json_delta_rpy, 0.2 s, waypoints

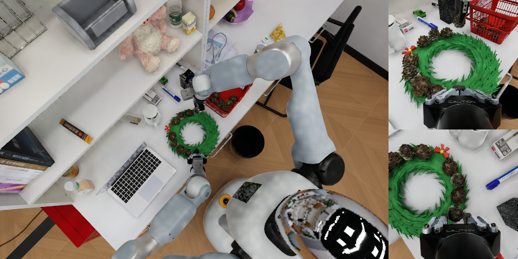R 497 -197 102, 5 7 -100, 87 -49 1, 32. L 366 -55 38, 48 -48 -73, -71 -71 0, 0. Camera 223 118 1227, 18 -20 -96, -73 -68 0

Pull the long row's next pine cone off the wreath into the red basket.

{"right": {"position": {"x": 0.7, "y": -14.5, "z": 48.6}, "rotation": {"roll": -0.8, "pitch": -2.8, "yaw": 4.5}, "grip": 0.18}, "left": {"position": {"x": -0.3, "y": 0.7, "z": -0.9}, "rotation": {"roll": 0.8, "pitch": 0.8, "yaw": 0.0}}}
